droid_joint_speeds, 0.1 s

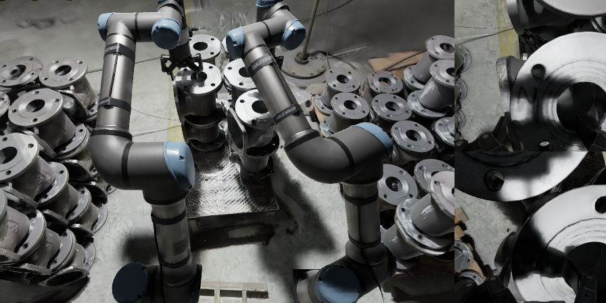R joints -64 -126 -34 -106 86 -138, 725 -112 389, 9 -3 -100, 28 96 -1, 74. L joints -89 -120 -40 -109 90 -1, 688 190 403, 1 0 -100, 5 -100 0, 88. Camera -99 9 1069, 56 2 -83, 1 -100 -1

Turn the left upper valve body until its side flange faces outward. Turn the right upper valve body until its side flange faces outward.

[-0.03, -0.11, 0.14, 0.08, 0.01, -0.71, 0.16, 0.16, 0.56, -0.61, 0.05, -0.01, 0.16, 0.00]
